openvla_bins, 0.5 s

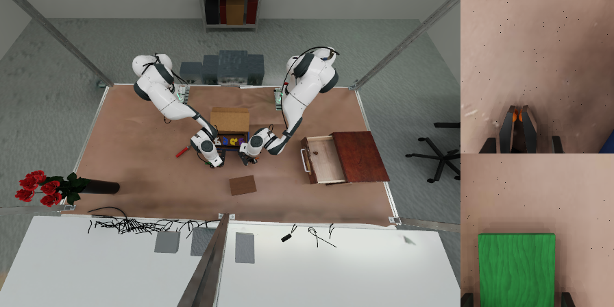R -125 64 1088, 2 31 95, -11 95 -30, 73. L 154 37 1075, 0 30 95, -47 -84 27, 48. Camera 1063, -1 -31 -95

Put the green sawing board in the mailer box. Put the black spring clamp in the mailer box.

129 129 128 128 128 128 50 128 127 127 128 128 128 0
